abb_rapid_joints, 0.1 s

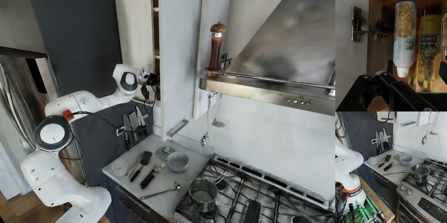R joints -73 -36 70 -96 -13 143 50, 679 133 697, 81 -49 -32, 51 86 -2, 70. Camera -64 -490 988, 67 60 -44, 66 -75 0
MoveAbsJ [-73.2,-36.4,69.9,-95.9,-13.4,143.4,49.7], vmax, fine, tool0;
g_MoveTo 69.8;

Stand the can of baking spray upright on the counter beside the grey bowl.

MoveAbsJ [-84.0,-37.0,77.2,-86.0,-13.5,137.9,51.9], vmax, fine, tool0;
g_MoveTo 70.3;
